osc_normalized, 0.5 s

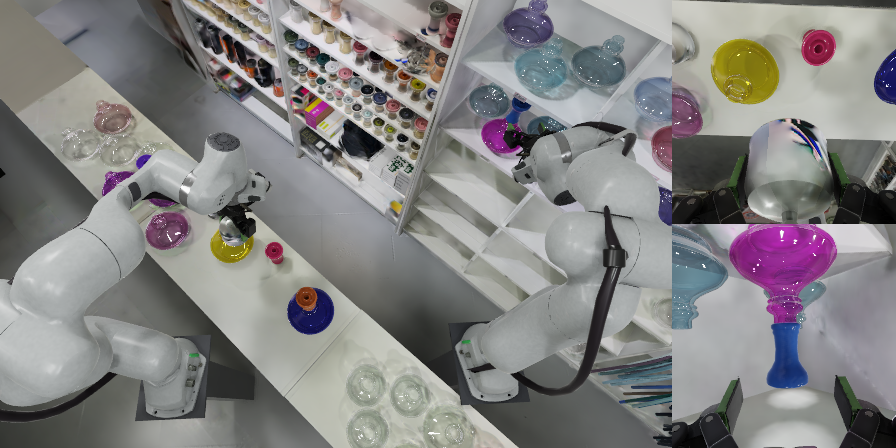R 616 -628 291, 93 -5 -38, 5 100 0, 87. L 321 252 272, -16 16 -98, -66 -76 -2, 76. Camera -149 -26 1308, 41 -1 -91, -4 -100 -1

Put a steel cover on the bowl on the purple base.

[0.000, 0.000, 0.000, 0.000, 0.000, 0.000, -1.00, 0.578, 0.648, 0.000, -0.003, 0.004, 0.503, 0.16]
